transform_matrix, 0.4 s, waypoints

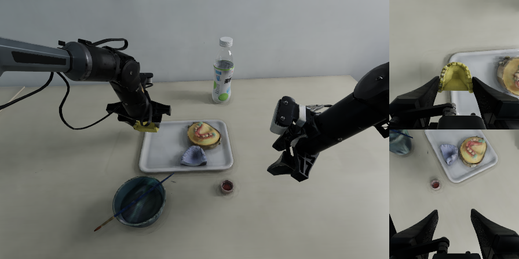R 261 -201 100, 19 40 -89, 90 -43 0, 67. L 422 122 70, 31 -1 -95, -8 -100 -1, 67. Camera -7 -18 464, 71 0 -71, -2 -100 -2
right matrix: 0.386 0.902 0.192 0.261 0.807 -0.431 0.404 -0.201 0.448 -0.001 -0.894 0.100; gripper: 0.067
left matrix: 0.947 -0.083 0.312 0.422 -0.082 -0.996 -0.015 0.122 0.312 -0.012 -0.950 0.070; gripper: 0.067

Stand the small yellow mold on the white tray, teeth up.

right matrix: 0.383 0.904 0.192 0.260 0.811 -0.428 0.399 -0.201 0.443 0.003 -0.896 0.099; gripper: 0.066
left matrix: 0.947 -0.070 0.315 0.332 -0.066 -0.998 -0.023 0.079 0.316 0.001 -0.949 0.052; gripper: 0.055
